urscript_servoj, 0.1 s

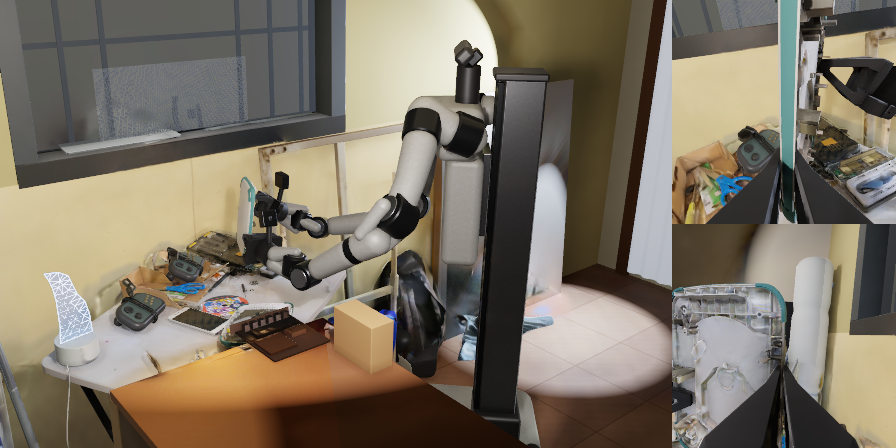R joints 9 -14 3 -85 3 -30 -57, 567 -14 224, 60 66 44, 71 -70 8, 2. L joints -22 45 -49 -79 43 -41 -21, 532 120 170, 67 -74 8, -73 -67 -11, 9. Camera 71 1853 856, 12 -93 -34, -99 -13 0
servoj([0.1639, -0.2512, 0.0529, -1.4867, 0.0540, -0.5265, -0.9988]) # right
rq_move(249) # right
servoj([-0.3906, 0.7902, -0.8605, -1.3822, 0.7475, -0.7212, -0.3653]) # left
rq_move(229) # left

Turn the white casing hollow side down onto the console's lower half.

servoj([0.1676, -0.2498, 0.0539, -1.4892, 0.0553, -0.5277, -1.0018]) # right
rq_move(170) # right
servoj([-0.3928, 0.7926, -0.8609, -1.3844, 0.7487, -0.7221, -0.3573]) # left
rq_move(255) # left
